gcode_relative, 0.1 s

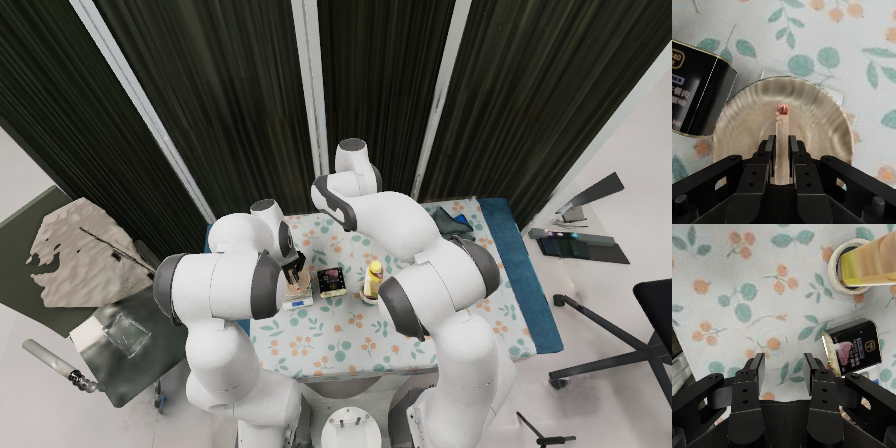R 538 25 193, -11 2 -99, -99 10 11, 35. L 391 209 67, -26 -17 -95, -52 85 -1, 12. Camera -116 24 1233, 53 3 -85, 3 -100 -2

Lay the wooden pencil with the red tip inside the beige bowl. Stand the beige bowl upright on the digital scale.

T1 G91 G1 X0.0 Y0.0 Z0.0 A0.0 B0.0 C0.0 S35.6
T2 G91 G1 X0.0 Y0.0 Z0.0 A0.0 B0.0 C0.0 S0.0
